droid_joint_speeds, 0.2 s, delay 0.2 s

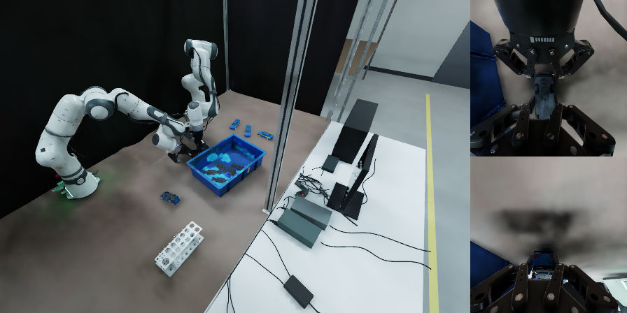R joints 62 43 3 -101 136 171 32, 327 105 25, 18 67 -72, -97 25 0, 49. L joints -15 21 -32 -135 24 151 38, 339 147 55, 0 1 -100, -97 24 0, 44. Camera 1220 -664 1020, -43 61 -67, 82 58 0

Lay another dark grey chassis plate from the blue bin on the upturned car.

[0.00, 0.00, 0.00, 0.00, 0.00, 0.00, 0.00, 0.90, -0.02, 0.05, 0.03, 0.01, 0.06, 0.03, -0.04, 0.95]
